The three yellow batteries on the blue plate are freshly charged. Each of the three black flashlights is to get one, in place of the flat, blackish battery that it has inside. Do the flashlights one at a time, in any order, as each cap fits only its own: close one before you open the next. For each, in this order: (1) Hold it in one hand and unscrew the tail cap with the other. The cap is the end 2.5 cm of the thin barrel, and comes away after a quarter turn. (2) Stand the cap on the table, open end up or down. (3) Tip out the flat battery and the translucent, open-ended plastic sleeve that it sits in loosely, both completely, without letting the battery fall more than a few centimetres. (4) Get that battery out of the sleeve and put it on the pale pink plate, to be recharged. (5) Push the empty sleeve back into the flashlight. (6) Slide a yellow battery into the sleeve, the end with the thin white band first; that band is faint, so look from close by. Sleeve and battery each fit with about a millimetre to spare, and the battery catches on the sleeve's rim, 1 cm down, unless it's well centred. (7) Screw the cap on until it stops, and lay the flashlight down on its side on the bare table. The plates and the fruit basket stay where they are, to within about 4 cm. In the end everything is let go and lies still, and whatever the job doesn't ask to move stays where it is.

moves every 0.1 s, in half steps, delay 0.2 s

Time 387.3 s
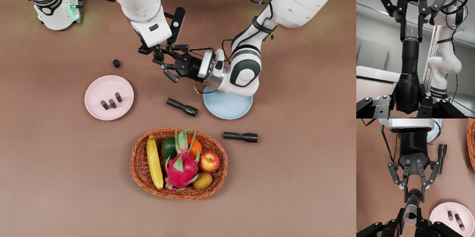C571 R478681373504598519472520406023e384603435 L477702376407472522528480594038e597624406

R498498500500500502519 L502502504
R500498500500500500519 L502502504
R500498498500500500519
R506496494498500498511 L500502504
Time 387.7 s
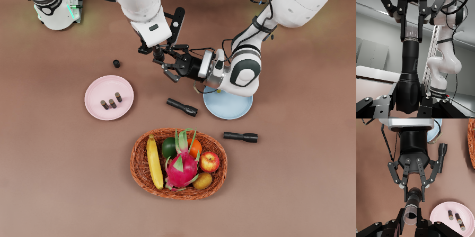C571 R477681373504598520472520406027e383603435 L477702377407472522528480594038e598624406

R510498488 L492500512
R512500488 L488498516
R512502488 L488498516
R510502488 L490498514
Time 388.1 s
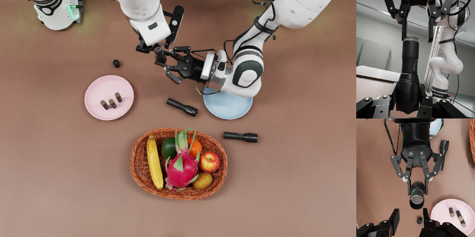C571 R476680374502598521472520406042e383603435 L478702375406472521527480594038e598624406

R508504492 L494498508
R506504494 L496498502
R504504496
R502482492 L530500488
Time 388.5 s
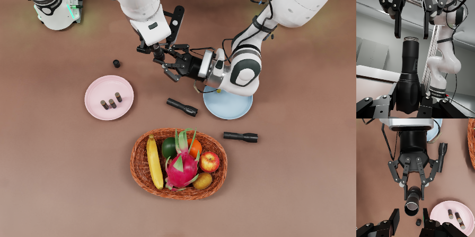C571 R477680373504598519472520406042e383603435 L477702377407472523529480594038e598623407

R500462490 L558500478
R500440486 L586502472
R498442490 L582502478
R514466494498502498494 L590502484
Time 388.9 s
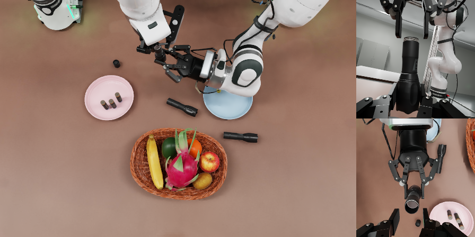C571 R478678372505598519472519406042e383603435 L479702375406472522528480594038e598623407

R530494498494504496494 L592502486500504500490
R542514504492508494494 L598502488
R538518506492508494500 L580502492
R542538510490510492500 L582502490
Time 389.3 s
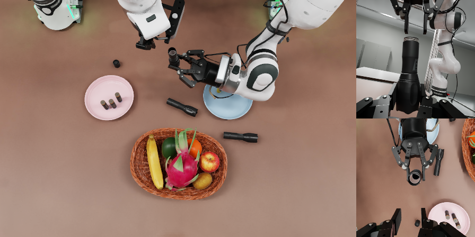C571 R479673371507598517472518406036e383603435 L491702371406472521526481595038e603621406

R546552512488512490500 L586500490502504500490
R550564514486514488500 L594500486
R534552516488514492500 L580500490
R532552518488514492500 L584502488
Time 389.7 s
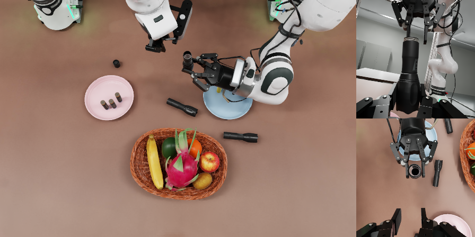C571 R487678370514598511471515406036e384603436 L503702367406471520526482595038e608621406

R534552516486514490500 L586502490502506500490
R540558514484516488500 L594502488502506500490
R528546516486514492500 L580502492504506500490
R528550516486514492500 L582502488
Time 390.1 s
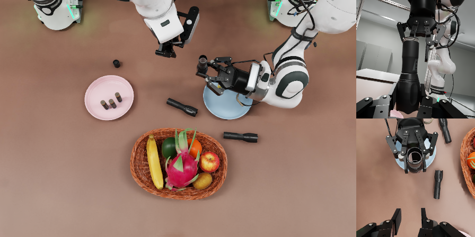C571 R495687371522598505467512406036e385603437 L514702364407471520526482595038e612620405

R532552512484514490500 L584502488
R538558510482514488500 L594504486
R528550510486512492500 L578504490
R536558510486512492500 L552504494
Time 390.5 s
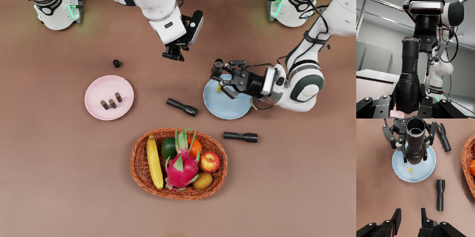C571 R501695372529596498462509408036e385603438 L526702361407470520526481595038e617620404

R546564506484512490500 L526504502
R556572504482512486500 L508504508500506500490
R562584506482512484500 L504504508500508500490
R564588506484514484500 L504504508500506498490
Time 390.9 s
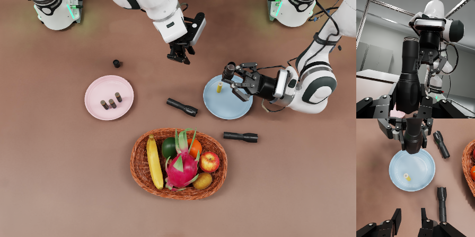C571 R507703374536593489458506409036e387604437 L534702358407470519525481595038e620620404

R562586506484514484500 L504506508500506498490
R564584506484514482500 L504504506
R566582506484512482500 L504504502
R554568506488510486500 L504502500
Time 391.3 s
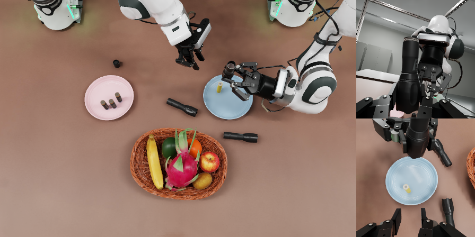C571 R515715375543588479453502412036e394608435 L534702359407470520527481594038e620620404

R554568504488508486500 L502502498
R556564502488508486500 L502502498
R550550498488508488500 L502504498
R550550496490506490500 L502504498
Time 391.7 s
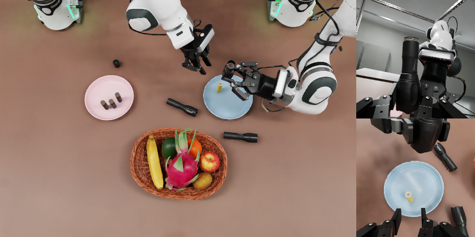C571 R522725376550582471448501414036e404614435 L534702360407471522528481594038e620620404

R546546494492504492500 L502504498
R542542492492502494500
R536538490494502494500
R534532492494502496500
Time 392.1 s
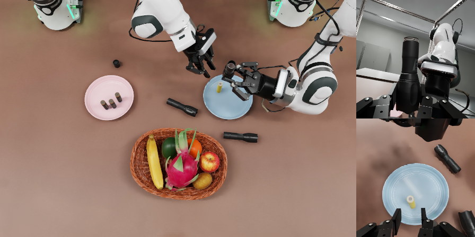C571 R526732376553578467446501416036e412619438 L534702360407471522528481594038e620620404

R530526494496502496500
R528522496496502496500
R528520496496502496500
R526522498
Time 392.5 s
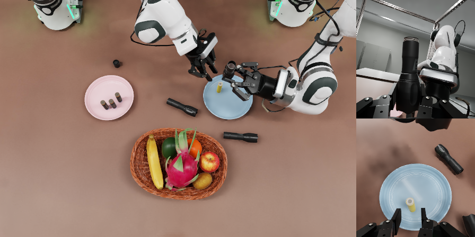C571 R529737375554576465445501416036e416623439 L534702360407471521528480594038e620620404

R526522498
R524516500
R522512498
R518508498
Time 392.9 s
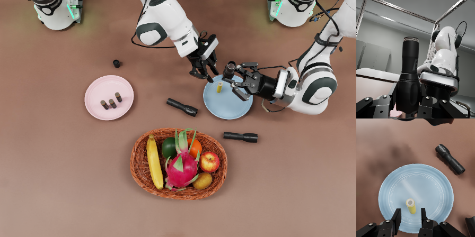C571 R530739375555576464445500416036e418626439 L534702359407470521528480594038e620621404

R516506500
R516504500
R516506500
R514506502
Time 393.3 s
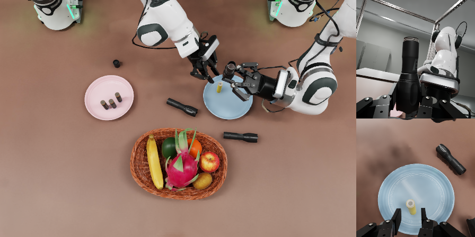C571 R531740374555575464445500416036e419627439 L534702359407470521528480594038e620621404

R510506500
R506504500
hold
hold
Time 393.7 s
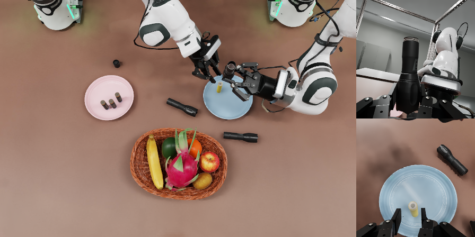C571 R533740375555575464444501417036e420628440 L534702359407470521528480594038e620621404

R496498498
R496498500
R496498502
R498498502
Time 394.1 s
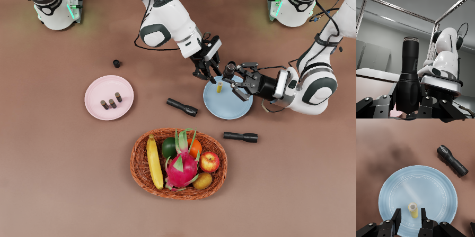C571 R533741374555575463444500417036e421628440 L534702359407470521528480594038e620621404

R498498502
R498498502
R498498502
R498498502
R502518496
R506534494
R510546490
R512544490
R518540488
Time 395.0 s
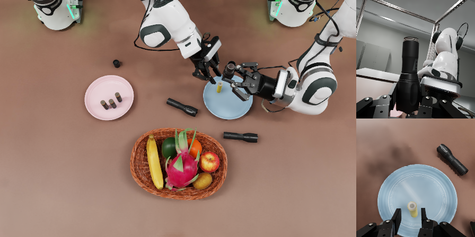C571 R532742374555575463444500417036e421629440 L534702359407470522528480594038e620621404

R520536488
R518524490
R518522492
R518522494
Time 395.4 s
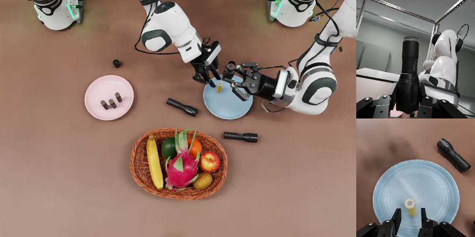C571 R533747373554575463445499417036e423633439 L534702359407470522528480594038e620621404

R516522494
R516524494
R516526492
R516526492
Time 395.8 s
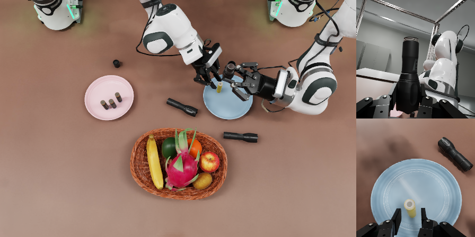C571 R534749373554575463445499417036e424635438 L534702359407470522528480594038e620621404

R516520492
R514516494
R512510496
R510508496
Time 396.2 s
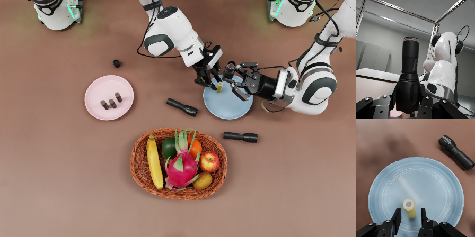C571 R535752372554575463445499417036e425637438 L534702359407470522528481594038e620621404

R510506496
R508508496
R508508496
R506506498
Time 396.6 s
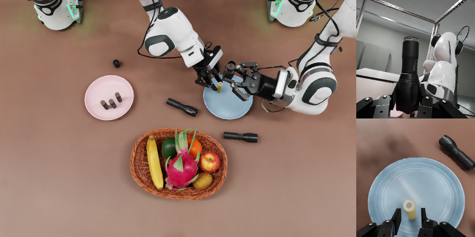C571 R535752372555575463445499417036e426638437 L534702359407470522528481594038e620621404

R504504498
hold
hold
hold
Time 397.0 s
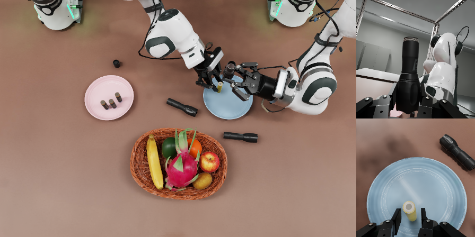C571 R536753372555575464445500417036e426639437 L534702359407470522528481594038e620621404

hold
hold
hold
hold
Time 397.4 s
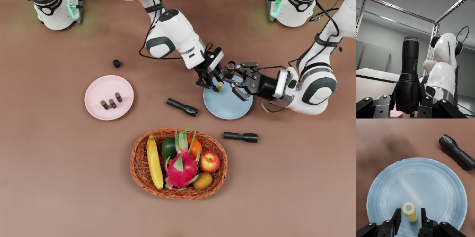C571 R536753371555575463444501417036e426639437 L534702359407470522528481594038e620621404

hold
hold
hold
R498498502498500500464
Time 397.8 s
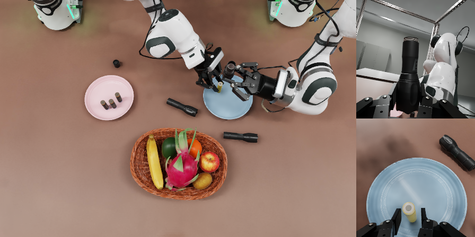C571 R536753371555575463444500417036e426639437 L534702359407470522528481594038e620621404

R498498502500502500464
R498500502500502500466
R496500502498500500482
R494500500498500500482
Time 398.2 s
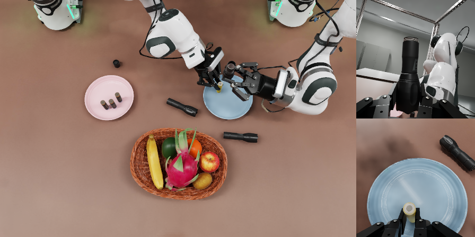C571 R537753372555575463444501417018e426639437 L534702359407470522528481594038e620621404

R494500498498500500482
R496502500
hold
hold
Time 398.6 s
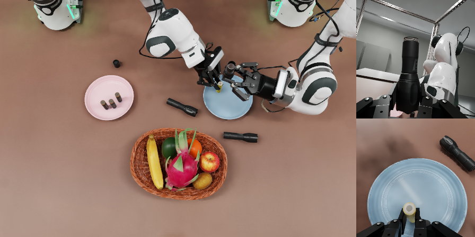C571 R536753372555575463445500417018e427639438 L534702359407470522528481594038e620621404

hold
R494462502506504502490
R488426504512508504490
R470422510524514510490
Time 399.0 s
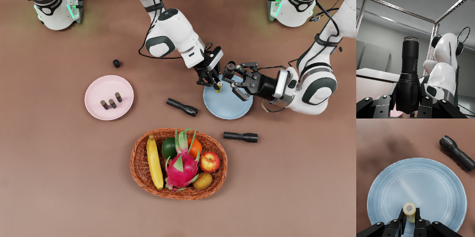C571 R536753372555574463445499417018e426638438 L534702359407470522528481594038e620621404

R448426518536520516490
R430444526544524520490
R420462530546524520490
R420478534546522522490
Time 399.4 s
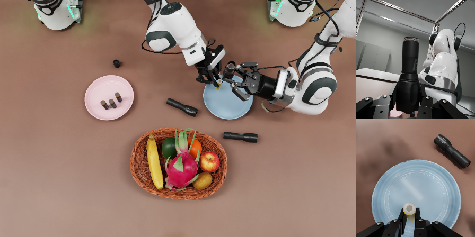C571 R534746372550580467438506422018e421632434 L534702359407470522528481594038e620621404

R422488536546520520490
R426490536544520520490
R430490534544520520490
R430486532544520520490
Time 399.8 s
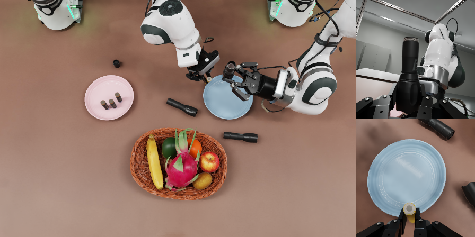C571 R523745375537591482426517435018e411624428 L534702359407470522528481594038e620621404

R432482530544520518490
R434478528544520518490
R438478526544520518490
R440476524544520518490
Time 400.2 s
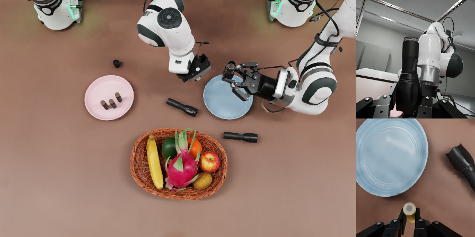C571 R512747380526597499416522450018e407622424 L534702359407470522528481594038e620621404

R444476524544522516490
R446476522546522516490
R448476522546524516490
R450478522546526516490
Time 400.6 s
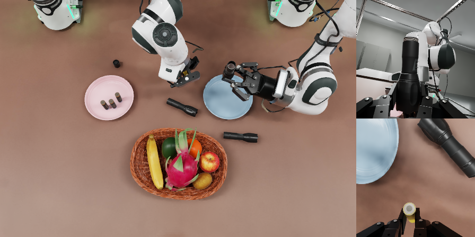C571 R502748384517597519409523466018e403622421 L534702359407470522528481594038e620621404

R454480520546526518490
R456484520546526518490
R458488520546526516490
R460492518548526516490
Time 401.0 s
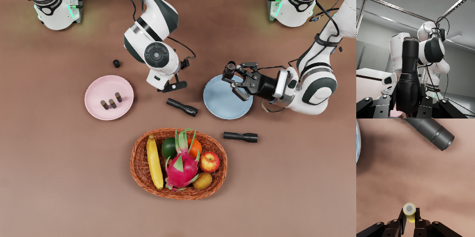C571 R491748388511592538403519483018e400622418 L534702359407470521528481594038e620621404

R458492516548526516490
R458494516548526518490
R458496514548528518490
R460502512542524514490
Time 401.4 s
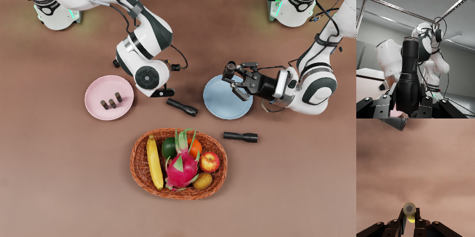C571 R482749392509582557401511500018e398625413 L534702359407470522528481594038e620621404

R462508510536520512490
R478504504526514508490
R490508502516508504490
R500508498510504502490
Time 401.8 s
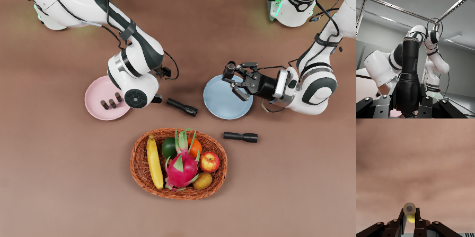C571 R474753395511570571401502513018e395629407 L534702359407470521528481594038e620621404

R504506498
R508506494
R510506490
R512506486
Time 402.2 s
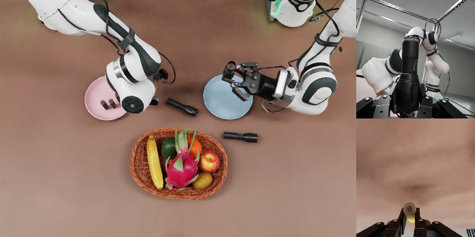C571 R471757397511567574401499516018e395632405 L534702359407470521528481594038e620621404

R514504486
R514504486
R514506486
R512506486
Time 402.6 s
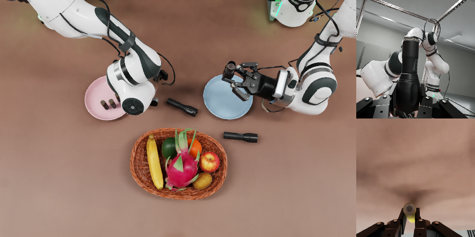C571 R471759397511566574401499516018e396634404 L534702359407470521528481594038e620621404

R512500486
R512498486
R512498486
R512498486
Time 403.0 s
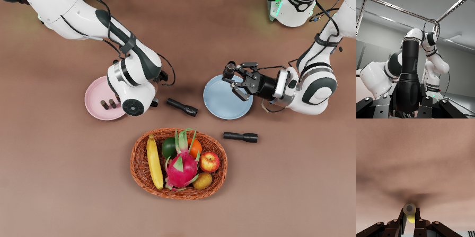C571 R471760397511566574401498517018e396635403 L534702359407470521528481594038e620621404

R510498488
R508498492
R504498496
hold
R496498502
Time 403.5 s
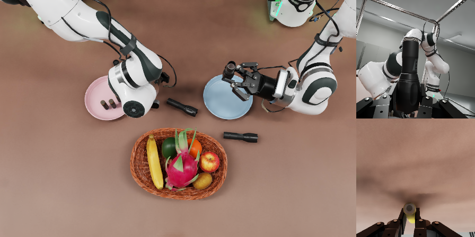C571 R473761395512566574401500517018e396636403 L534702359407470521528481594038e620621404

R494498504
R492498504
R492498502
R492498502
R492498502
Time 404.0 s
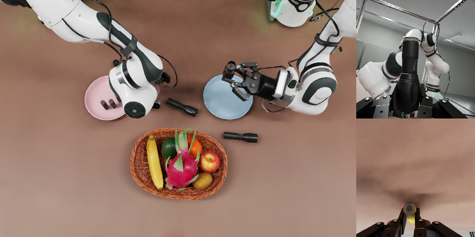C571 R474761395513566574401500517018e396637402 L534702359407470521528481594038e620621404

R494498502
R494498502
R496498502
R496498502
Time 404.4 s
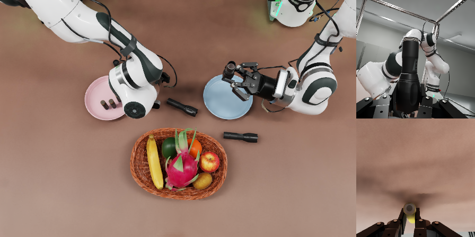C571 R473761395512566574401500516018e396637402 L534702359407470521528481594038e620621404

R498498502
R498498502498500500518
R498498502498500500518
R498498502498500500518
R498498500498500500509
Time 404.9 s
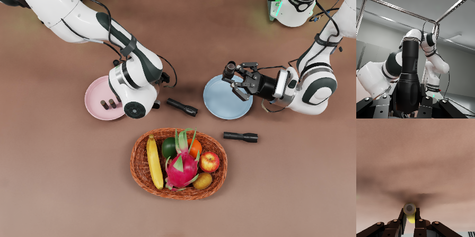C571 R473761395512566574401500516022e396637402 L534702359407470521528481594038e620621404

hold
R498496498
R500496498
hold
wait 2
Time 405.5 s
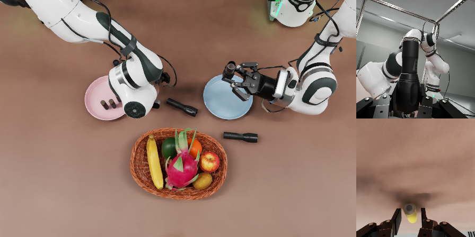C571 R473760395512566574401500516036e396637402 L534702359407470521528481594038e620621404

hold
R500474500492500502500
R500448500484500502500
R500444502468500506500
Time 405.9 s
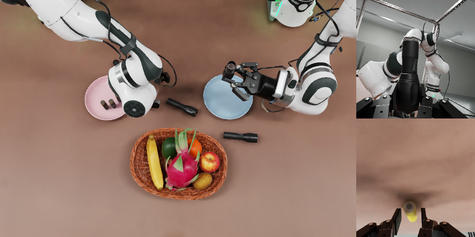C571 R473760395512567574401500516036e396635403 L534702359407470521528481594038e620621404

R498448504456500510500
R494460510448500512495
R492470516444500512495
R490476516444500512500
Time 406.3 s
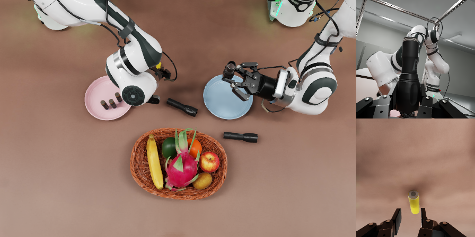C571 R474754394511577563401502516036e394626409 L534702359407470521528481594038e620621404

R488480512444502512500
R488480508444502512500
R488478504446504512500
R490478504446504512500
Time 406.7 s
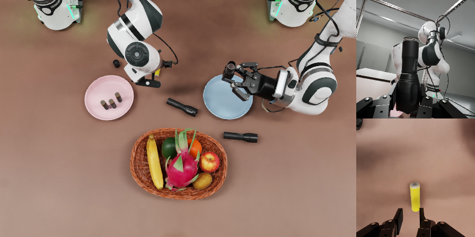C571 R474750396507592538401501514031e394614423 L534702359407470521528481594038e620621404

R492476504446504510500
R496476504446504510500
R498476506446504508500
R498476506446504508500
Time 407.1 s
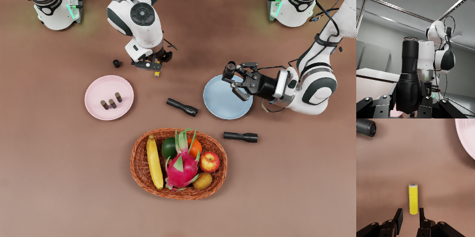C571 R473748397501600509401500514031e393607435 L534702359407470521528481594038e620621404

R500476504448506506500
R500476504448506506500
R502476500448506506500
R502474500446506506500
